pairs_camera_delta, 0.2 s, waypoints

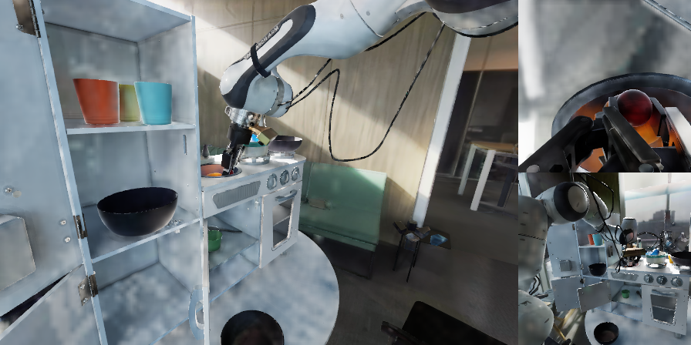R -101 3 729, -32 88 35, -26 27 -93, 33. Camera 643, 4 -96 -27

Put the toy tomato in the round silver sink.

position x=+0 y=+4 z=-1 rotation rx=+0.3 ry=+0.2 rz=+0.5 grip=-33
